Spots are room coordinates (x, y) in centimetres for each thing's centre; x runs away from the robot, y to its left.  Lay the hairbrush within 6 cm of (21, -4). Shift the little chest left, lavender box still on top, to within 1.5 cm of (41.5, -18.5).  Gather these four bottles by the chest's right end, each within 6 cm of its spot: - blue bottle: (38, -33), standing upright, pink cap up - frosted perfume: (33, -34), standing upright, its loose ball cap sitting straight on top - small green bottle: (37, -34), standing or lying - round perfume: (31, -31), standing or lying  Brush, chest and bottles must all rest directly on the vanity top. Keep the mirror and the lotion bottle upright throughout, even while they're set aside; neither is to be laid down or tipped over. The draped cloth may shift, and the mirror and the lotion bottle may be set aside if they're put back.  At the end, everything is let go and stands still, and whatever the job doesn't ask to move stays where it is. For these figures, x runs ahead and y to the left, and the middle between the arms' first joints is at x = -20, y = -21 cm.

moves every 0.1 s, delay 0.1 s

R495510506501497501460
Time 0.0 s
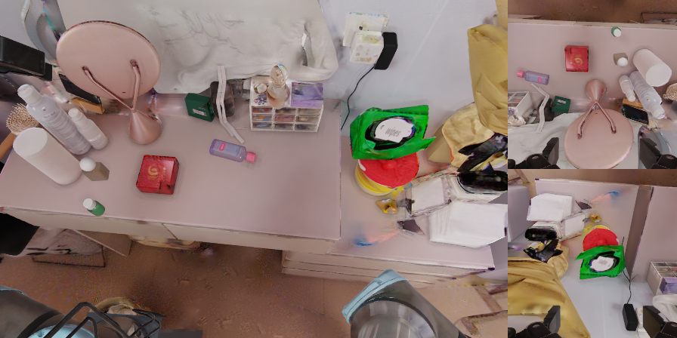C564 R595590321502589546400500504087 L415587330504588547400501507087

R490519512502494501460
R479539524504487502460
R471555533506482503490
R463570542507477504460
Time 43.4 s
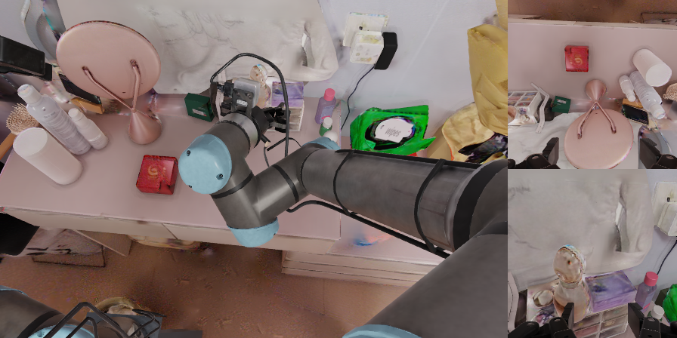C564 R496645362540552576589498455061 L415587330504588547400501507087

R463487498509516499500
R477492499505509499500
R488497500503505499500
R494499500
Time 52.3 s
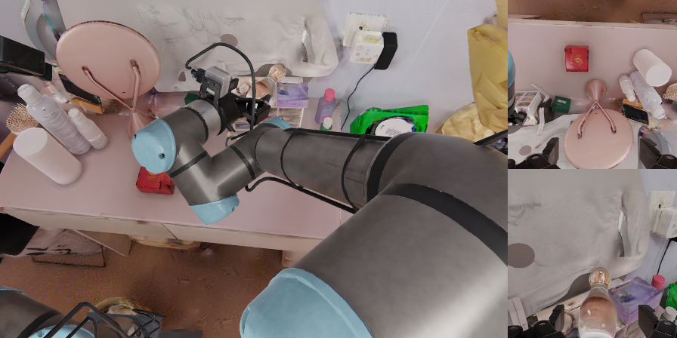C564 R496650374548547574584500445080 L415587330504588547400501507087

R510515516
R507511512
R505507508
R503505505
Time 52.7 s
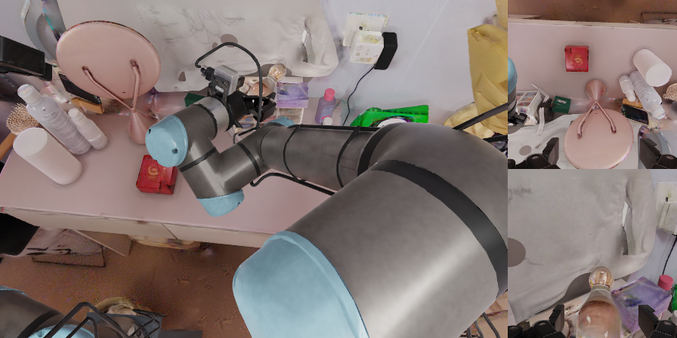C564 R498652377548547574584500445080 L415587330504588547400501507087

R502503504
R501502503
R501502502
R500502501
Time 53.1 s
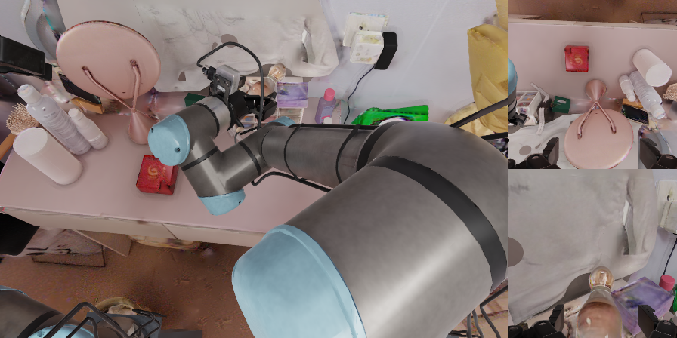C564 R498653377548547574584500445080 L415587330504588547400501507087

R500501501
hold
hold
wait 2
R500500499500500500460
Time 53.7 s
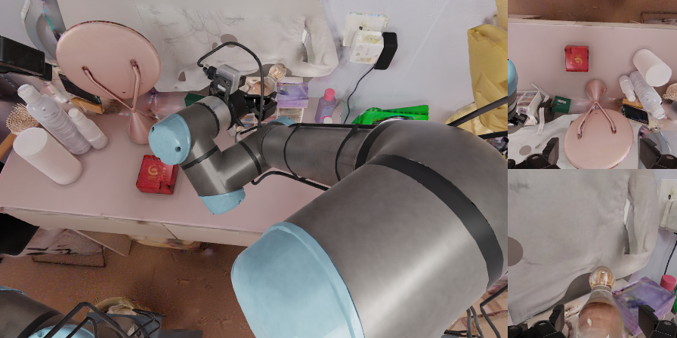C564 R498653378548547574584500445080 L415587330504588547400501507087

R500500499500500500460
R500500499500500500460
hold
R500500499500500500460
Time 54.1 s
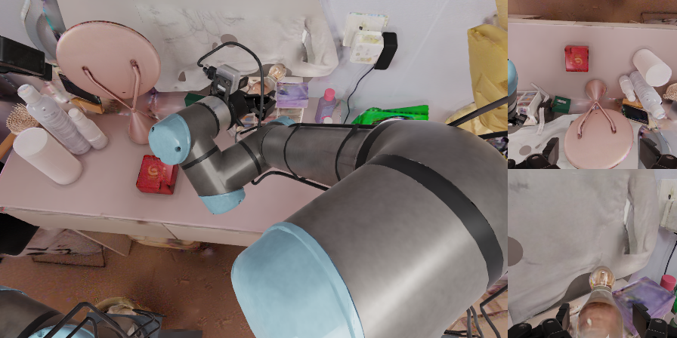C564 R498653378548547574584500445049 L415587330504588547400501507087

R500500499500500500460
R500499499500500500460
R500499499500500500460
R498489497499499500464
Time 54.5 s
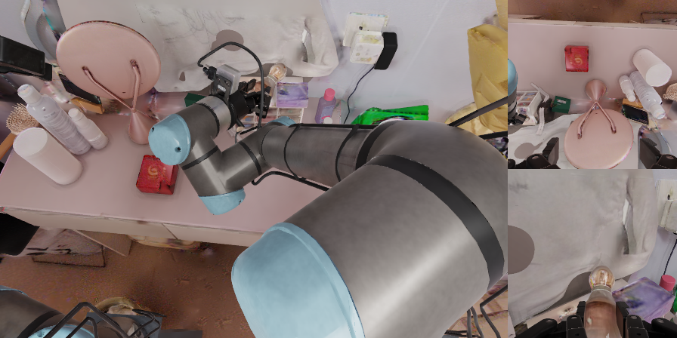C564 R499652377549547574583500445032 L415587330504588547400501507087

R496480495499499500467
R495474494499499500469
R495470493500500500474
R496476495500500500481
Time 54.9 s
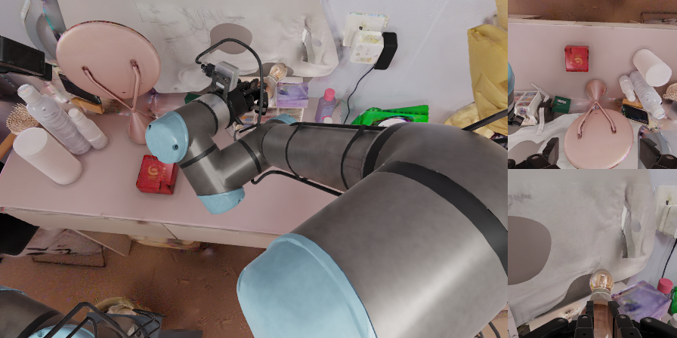C564 R498648376548547574584500445006 L415587330504588547400501507087

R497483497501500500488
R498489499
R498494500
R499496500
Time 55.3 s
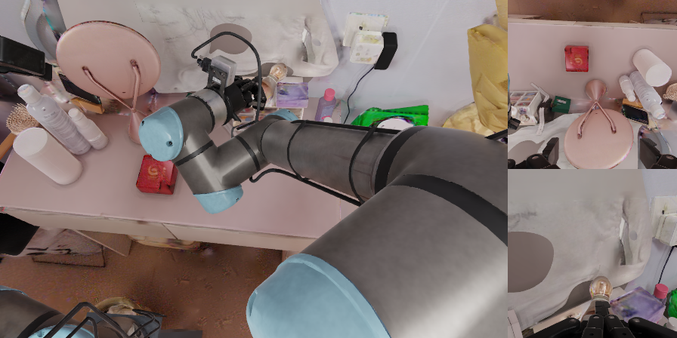C564 R497645375548547574584500445000 L415587330504588547400501507087

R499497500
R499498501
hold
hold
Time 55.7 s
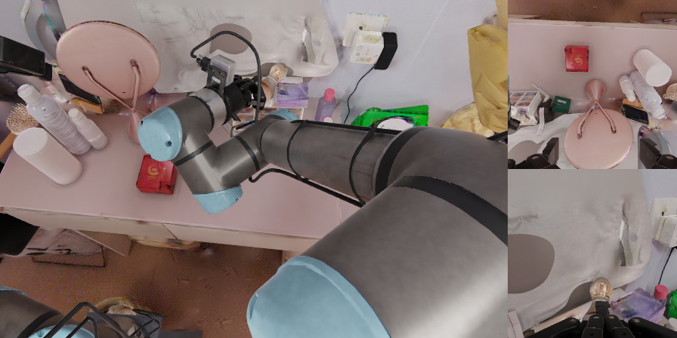C564 R497644375548547574584500445000 L415587330504588547400501507087

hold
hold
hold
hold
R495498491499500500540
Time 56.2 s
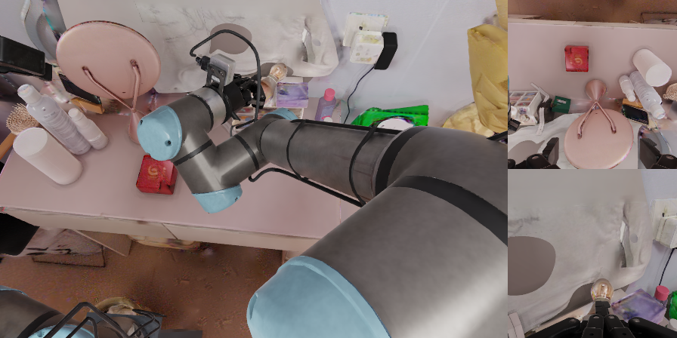C564 R497644375548547574584500445000 L415587330504588547400501507087

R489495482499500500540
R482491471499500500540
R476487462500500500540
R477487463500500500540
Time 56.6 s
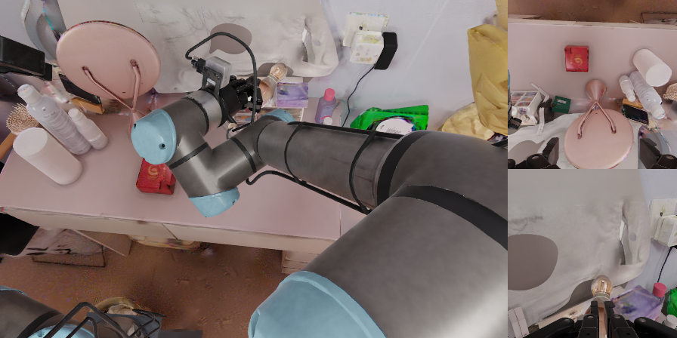C564 R493642370548547574584500445030 L415587330504588547400501507087

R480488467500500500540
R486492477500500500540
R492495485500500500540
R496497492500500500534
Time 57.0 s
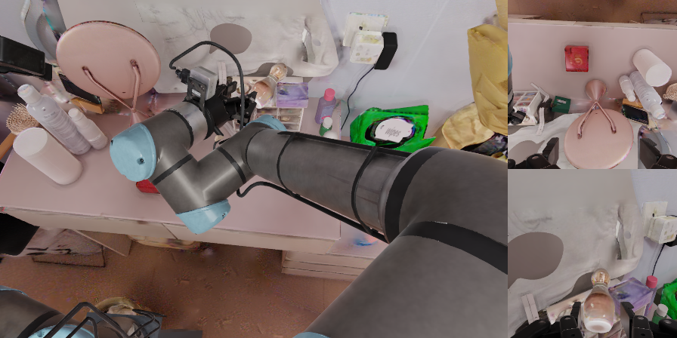C564 R489640364548547574584500445058 L415587330504588547400501507087

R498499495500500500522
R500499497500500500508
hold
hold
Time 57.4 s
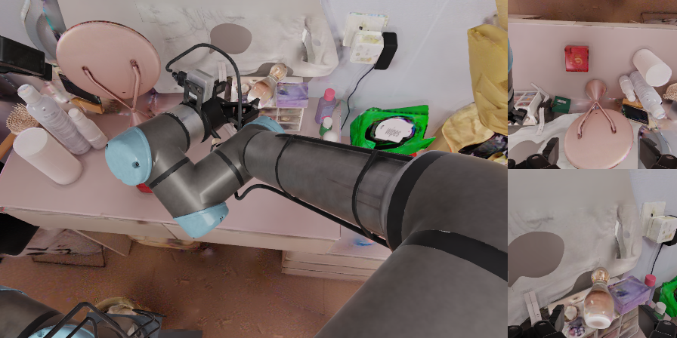C564 R489640363548547574584500446080 L415587330504588547400501507087

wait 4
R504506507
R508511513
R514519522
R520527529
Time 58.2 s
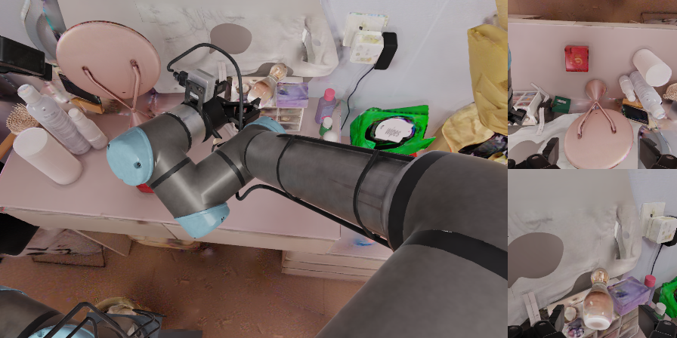C564 R490641364548547574584500446080 L415587330504588547400501507087

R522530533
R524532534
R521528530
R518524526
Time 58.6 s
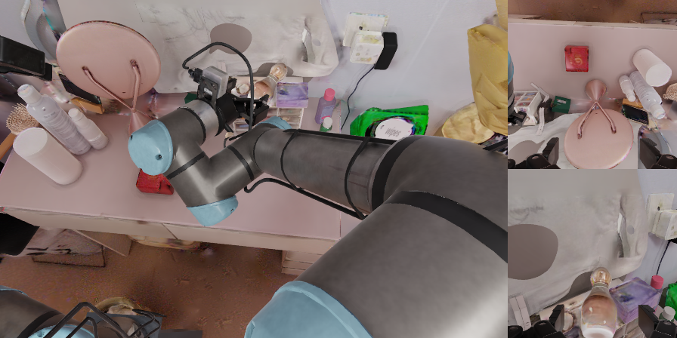C564 R495648372548547574584500446080 L415587330504588547400501507087

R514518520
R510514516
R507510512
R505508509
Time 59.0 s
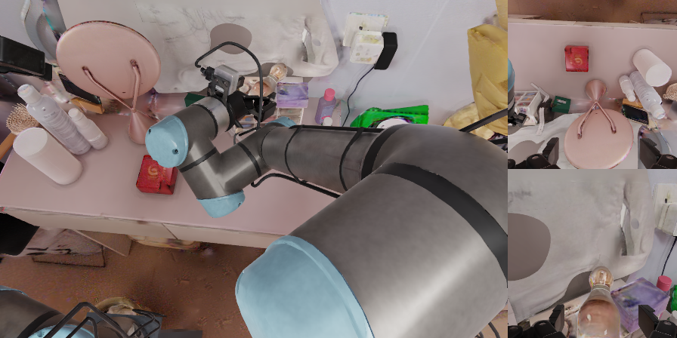C564 R498651376548547574584500446080 L415587330504588547400501507087

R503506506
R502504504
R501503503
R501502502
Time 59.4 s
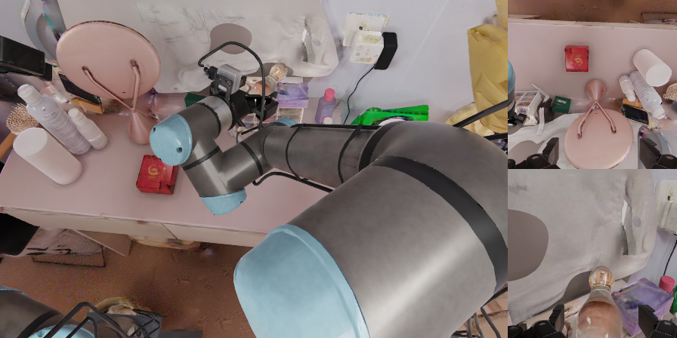C564 R499653377548547574584500446080 L415587330504588547400501507087

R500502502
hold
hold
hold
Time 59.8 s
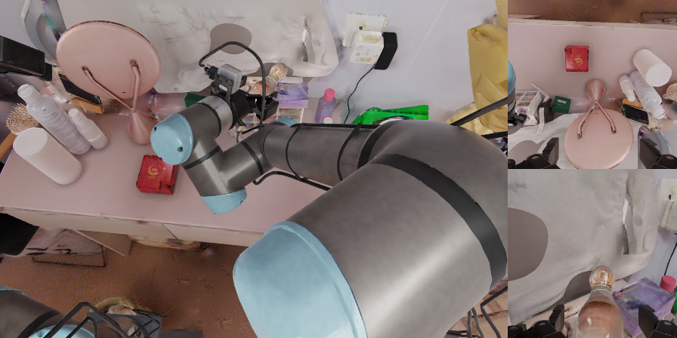C564 R499653378548547574584500446080 L415587330504588547400501507087

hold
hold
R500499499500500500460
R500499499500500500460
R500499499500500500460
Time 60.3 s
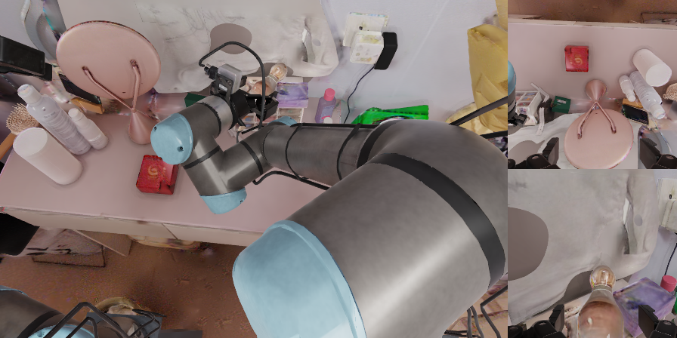C564 R499653378548547574584500446075 L415587330504588547400501507087

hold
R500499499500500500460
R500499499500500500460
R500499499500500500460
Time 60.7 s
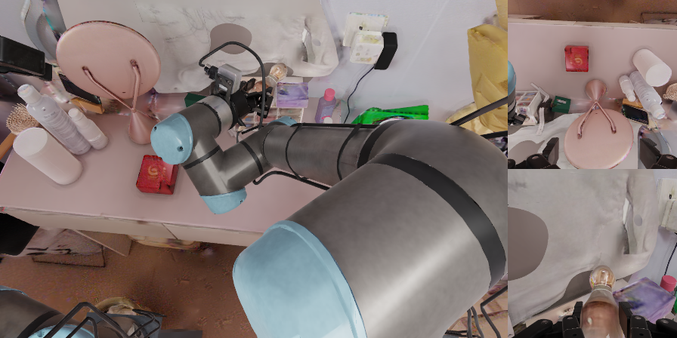C564 R499653378548547574584500445037 L415587330504588547400501507087

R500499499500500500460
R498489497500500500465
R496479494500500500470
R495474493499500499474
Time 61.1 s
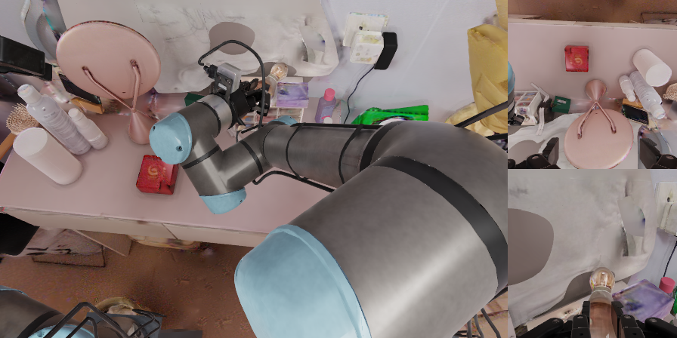C564 R499651377548547574584500445016 L415587330504588547400501507087

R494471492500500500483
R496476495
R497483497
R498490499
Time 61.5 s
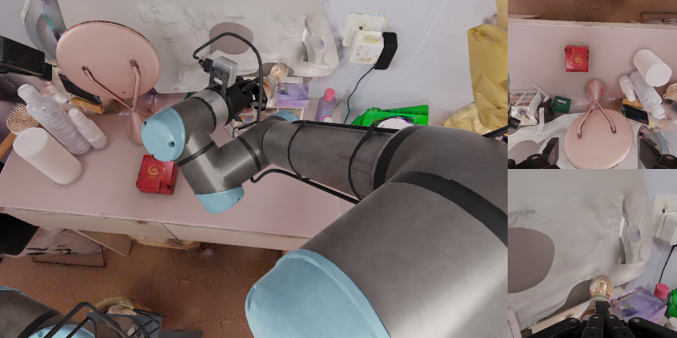C564 R498645375548547574584500445000 L415587330504588547400501507087

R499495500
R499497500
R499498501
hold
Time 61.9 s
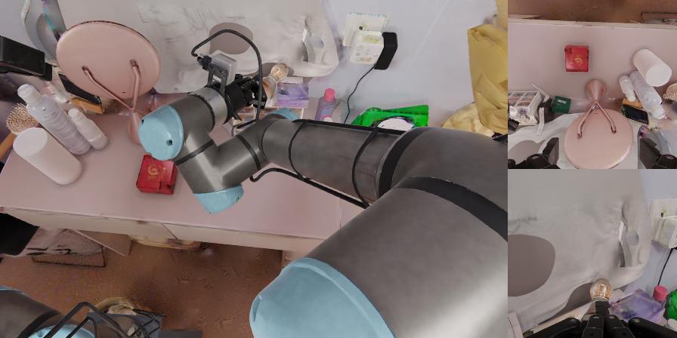C564 R498644375548547574584500445000 L415587330504588547400501507087

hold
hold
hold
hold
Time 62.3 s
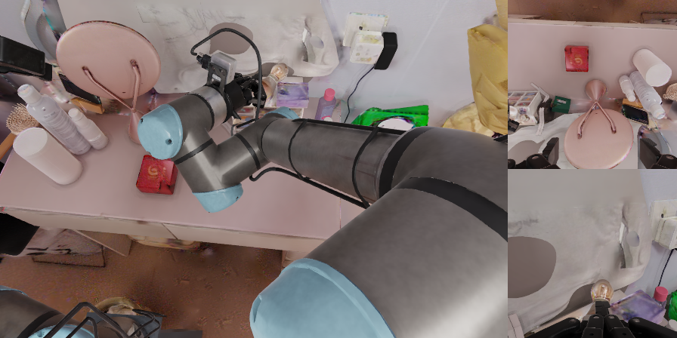C564 R497643375548547574584500445000 L415587330504588547400501507087

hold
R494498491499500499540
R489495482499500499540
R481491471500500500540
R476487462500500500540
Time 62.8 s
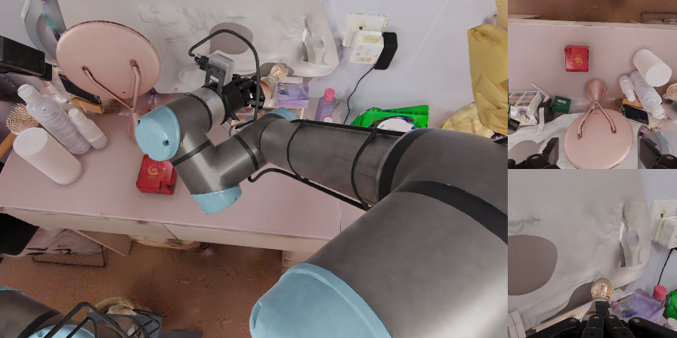C564 R495642372548547574584500445016 L415587330504588547400501507087

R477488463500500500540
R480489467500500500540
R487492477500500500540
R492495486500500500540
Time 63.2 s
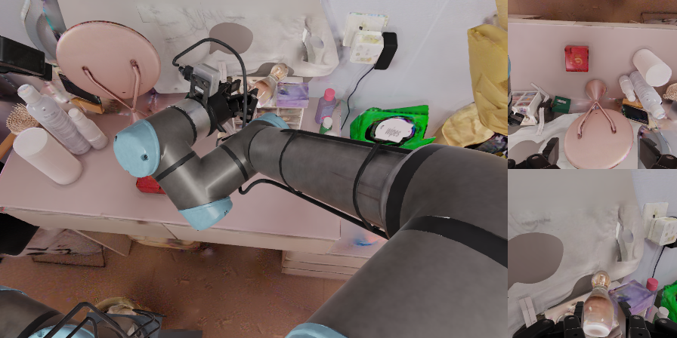C564 R490640365548547574584500445046 L415587330504588547400501507087

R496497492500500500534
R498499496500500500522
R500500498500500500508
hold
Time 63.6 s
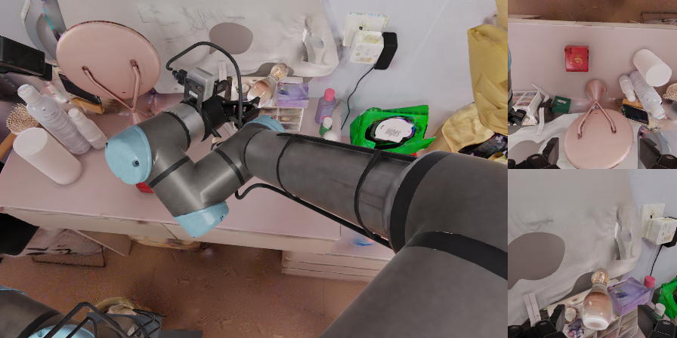C564 R489639363548547574584500445080 L415587330504588547400501507087

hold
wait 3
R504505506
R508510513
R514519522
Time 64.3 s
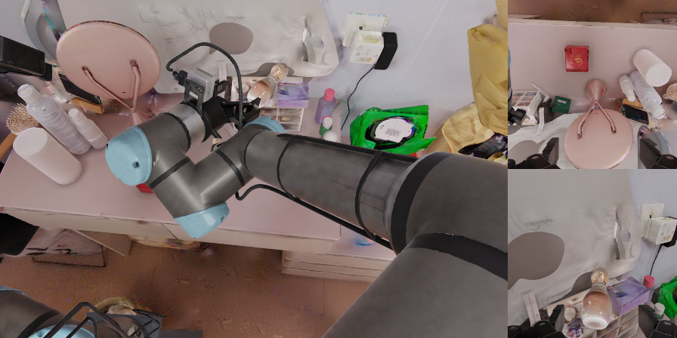C564 R490639363548547574584500445080 L415587330504588547400501507087

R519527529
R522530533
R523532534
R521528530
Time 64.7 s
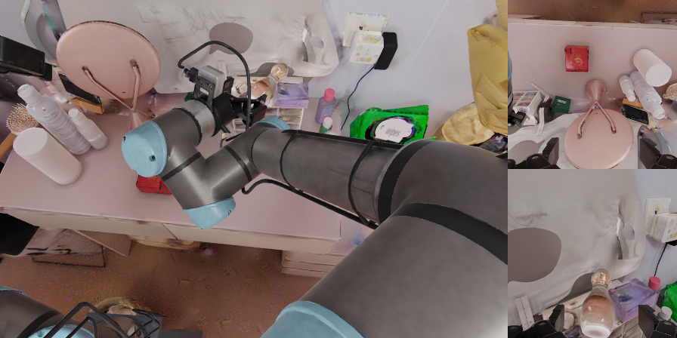C564 R494645370548547574584500445080 L415587330504588547400501507087

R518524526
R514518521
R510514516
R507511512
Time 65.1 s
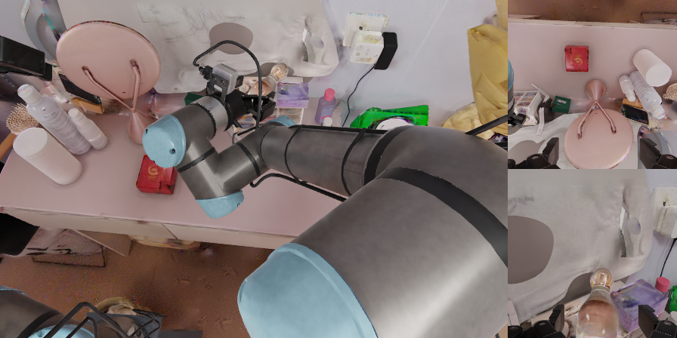C564 R498650376548547574584500445080 L415587330504588547400501507087

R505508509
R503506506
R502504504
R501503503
